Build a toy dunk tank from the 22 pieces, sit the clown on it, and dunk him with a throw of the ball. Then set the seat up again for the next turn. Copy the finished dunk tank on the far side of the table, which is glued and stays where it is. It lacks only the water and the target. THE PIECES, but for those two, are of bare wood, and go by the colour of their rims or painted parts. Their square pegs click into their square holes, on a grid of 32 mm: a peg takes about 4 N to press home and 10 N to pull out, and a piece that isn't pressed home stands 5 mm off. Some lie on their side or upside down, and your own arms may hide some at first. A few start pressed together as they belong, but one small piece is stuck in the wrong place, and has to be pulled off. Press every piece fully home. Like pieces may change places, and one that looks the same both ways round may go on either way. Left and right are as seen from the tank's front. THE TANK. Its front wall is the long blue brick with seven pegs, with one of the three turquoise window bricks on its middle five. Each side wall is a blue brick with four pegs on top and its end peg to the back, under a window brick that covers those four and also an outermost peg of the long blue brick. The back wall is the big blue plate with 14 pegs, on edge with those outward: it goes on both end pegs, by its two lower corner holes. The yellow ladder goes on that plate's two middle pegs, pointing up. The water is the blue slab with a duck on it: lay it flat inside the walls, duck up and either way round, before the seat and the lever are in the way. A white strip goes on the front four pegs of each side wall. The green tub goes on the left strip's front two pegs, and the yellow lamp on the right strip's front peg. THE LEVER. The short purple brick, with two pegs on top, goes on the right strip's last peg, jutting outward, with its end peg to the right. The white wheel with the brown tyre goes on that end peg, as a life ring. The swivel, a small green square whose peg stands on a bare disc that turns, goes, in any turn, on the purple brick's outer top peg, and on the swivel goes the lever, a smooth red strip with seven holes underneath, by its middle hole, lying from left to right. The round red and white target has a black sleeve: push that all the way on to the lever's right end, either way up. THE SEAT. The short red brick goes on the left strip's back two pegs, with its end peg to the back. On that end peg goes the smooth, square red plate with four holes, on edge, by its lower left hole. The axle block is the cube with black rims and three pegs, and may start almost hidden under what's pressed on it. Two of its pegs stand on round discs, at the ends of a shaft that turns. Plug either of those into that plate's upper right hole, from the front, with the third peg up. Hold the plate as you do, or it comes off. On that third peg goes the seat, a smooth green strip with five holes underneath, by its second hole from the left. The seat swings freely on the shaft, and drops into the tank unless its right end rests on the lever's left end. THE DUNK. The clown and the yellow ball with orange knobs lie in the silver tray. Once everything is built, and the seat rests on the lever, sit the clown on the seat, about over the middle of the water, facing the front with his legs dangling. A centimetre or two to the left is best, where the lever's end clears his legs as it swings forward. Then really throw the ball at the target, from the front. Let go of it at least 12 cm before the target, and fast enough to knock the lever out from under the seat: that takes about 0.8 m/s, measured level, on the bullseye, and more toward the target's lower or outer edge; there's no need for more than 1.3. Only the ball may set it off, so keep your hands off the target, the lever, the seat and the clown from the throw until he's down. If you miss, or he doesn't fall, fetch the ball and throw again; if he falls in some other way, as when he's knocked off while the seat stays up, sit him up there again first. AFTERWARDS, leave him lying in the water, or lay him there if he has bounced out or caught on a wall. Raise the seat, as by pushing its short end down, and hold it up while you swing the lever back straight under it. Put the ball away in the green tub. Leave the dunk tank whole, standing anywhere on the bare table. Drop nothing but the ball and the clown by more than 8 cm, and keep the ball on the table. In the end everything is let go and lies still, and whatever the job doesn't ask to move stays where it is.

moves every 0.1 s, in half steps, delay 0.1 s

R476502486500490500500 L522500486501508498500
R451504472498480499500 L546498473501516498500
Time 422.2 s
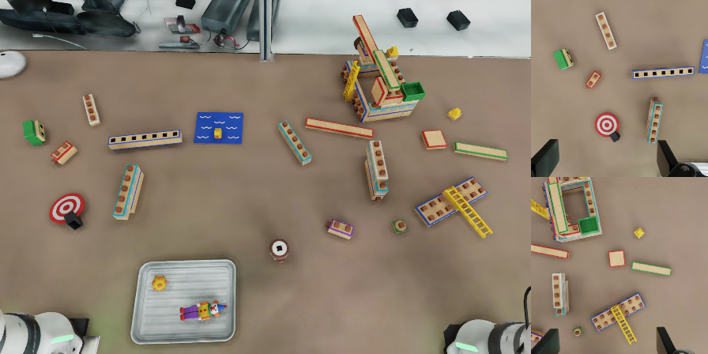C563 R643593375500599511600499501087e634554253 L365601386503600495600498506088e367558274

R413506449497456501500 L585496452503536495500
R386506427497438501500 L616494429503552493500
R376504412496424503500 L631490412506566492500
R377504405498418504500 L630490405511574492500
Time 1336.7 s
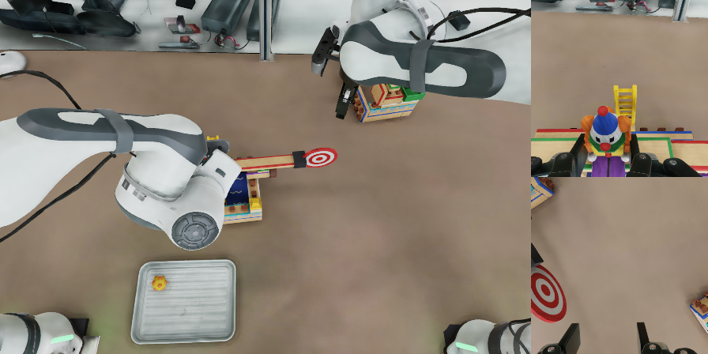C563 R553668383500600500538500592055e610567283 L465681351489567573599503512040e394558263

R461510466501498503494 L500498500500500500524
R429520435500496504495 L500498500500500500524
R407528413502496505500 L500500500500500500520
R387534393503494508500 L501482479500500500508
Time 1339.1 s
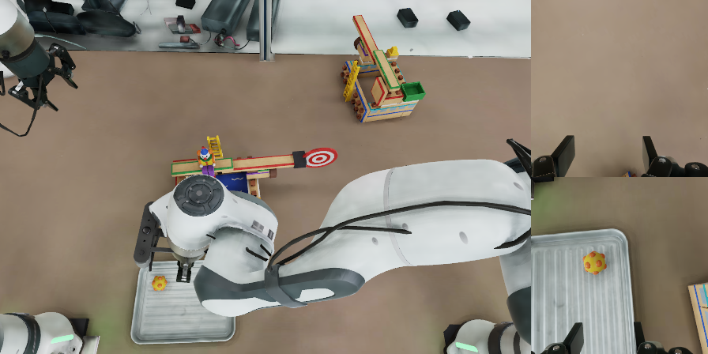C563 R453694289473596497501504600049e577582269 L384651375497599511544491590064e361554254

R417562469509498504500 L477604533481482493500
R444560493507500503500 L494580526487490494500
R460556505508500502500 L500556522493494492500
R473536509507500503500 L503526517498498490500
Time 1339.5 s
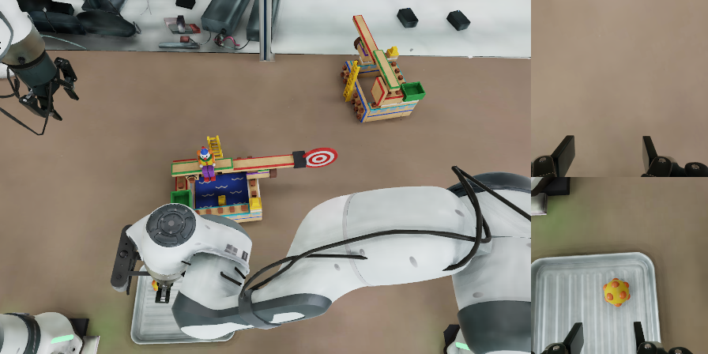C563 R443702282472596496499503600049e569591267 L378666379496600500533501594064e370556267

R480520508507500503500 L506506514501502489500
R485508504508500502500 L508494511503502490500
R488504503508500502500 L510492507503504488500
R490504502508500502500 L511494505503504488500
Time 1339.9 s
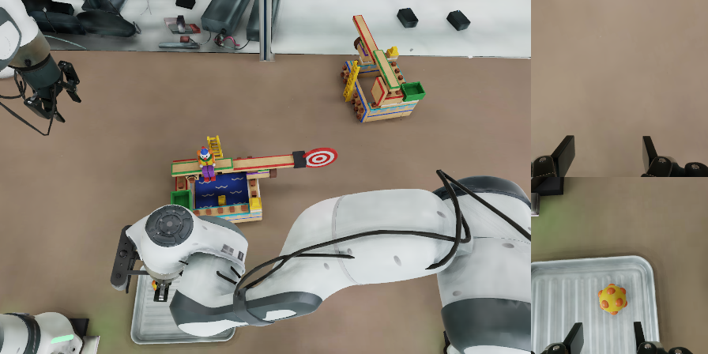C563 R441705283472596496499504600049e567594268 L377669380495600499532503595064e373557270

R493506501508500502500 L511496505501504489500
R493508501508500502500 L512496503501504489500
R495508502508500502500 L512496503501502489500
R495508502508500502500 L512496503501502489500
R493508501508500502500 L512496503501502489500
R493508501508500502500 L512496503501502489500
R493508501508500502500 L512496503501502489500
R493508501508500502500 L509496504502502492500
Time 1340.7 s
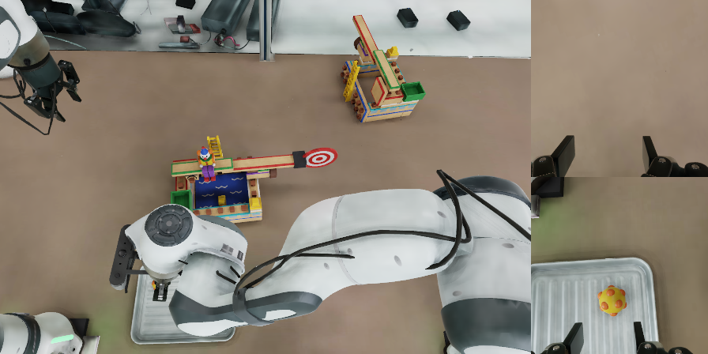C563 R440704283471596496499504600049e567594268 L378668380497600499532502595064e373557270

R493508501508500502500 L505496503503502495500
R494508499506500501500 L505498503
R496506498 L506498501
R497504501 L506498501
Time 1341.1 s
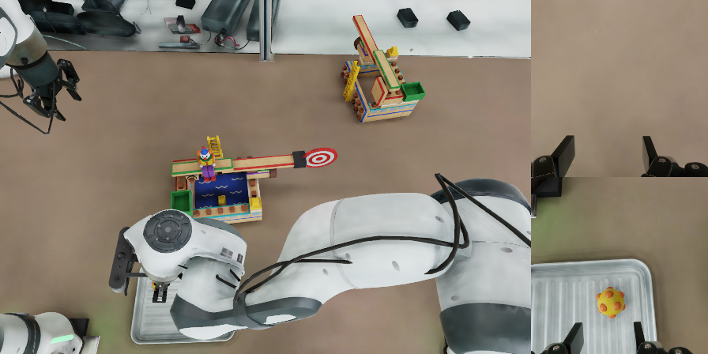C563 R440705283471596499499501600049e566594267 L378668380498600499532501595064e373557270

L506498501
R498500504 L506498501
R498500504 L506498501
L505500498
L505500498
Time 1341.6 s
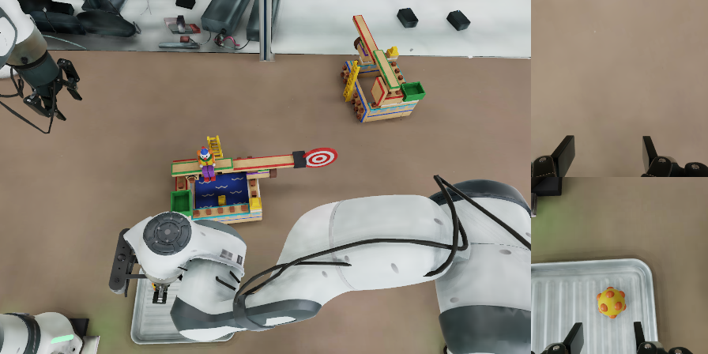C563 R440705283471596499499500600049e566595267 L378668381499600500532501595064e373557270

L504500497
L504500495
L504500495
L504500495
L504500495
R491520500 L504500495
R483538498 L504500495
R475556497 L503500495
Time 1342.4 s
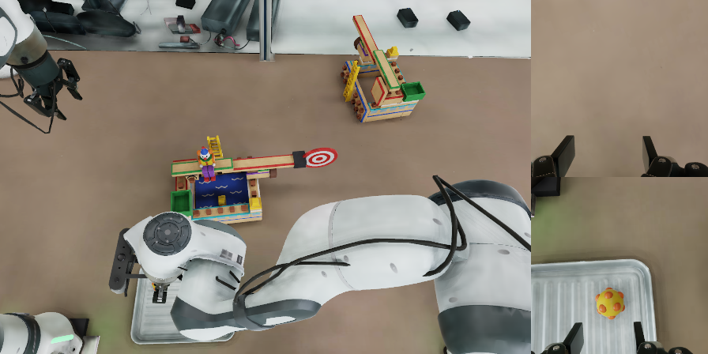C563 R439706283471596500499500600049e565596267 L378668381499600500533500595064e373557270

R470564497 L502500496
R470560497 L502500496
R474550499 L500500496
R478538500 L500500496
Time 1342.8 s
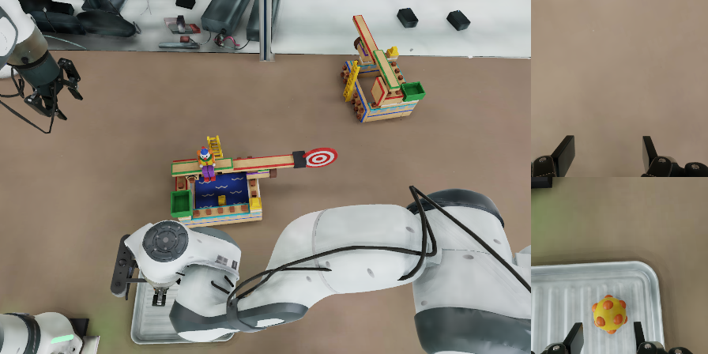C563 R437715283471596500499500600049e562602267 L378668381499600500533500594064e373557270

R481526502 L500500496
R486518502 L500500496
R488512501 L500500496
R491512500 L500500496
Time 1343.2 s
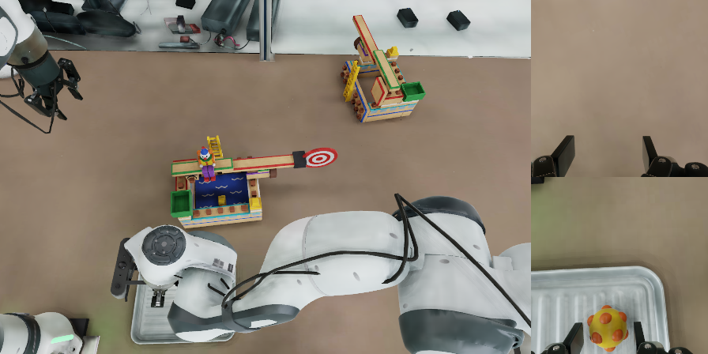C563 R434720283471596500499500600049e560608267 L378668381499600500533500594064e373557270

R493512501 L500500496
R493516501 L502500496
R493514501 L502500496
R494510499 L502500496
